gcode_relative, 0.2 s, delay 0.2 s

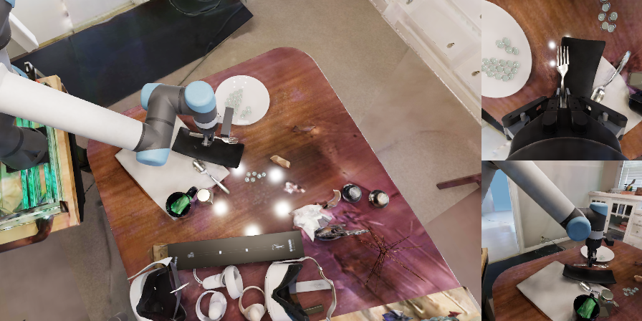R 635 -137 73, -1 0 -100, -44 -90 0, 12. Camera 637 -489 948, 8 26 -96, 96 -29 0

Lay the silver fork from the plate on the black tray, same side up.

G91 G1 X0.0 Y0.0 Z0.0 A0.0 B0.0 C0.0 S0.0
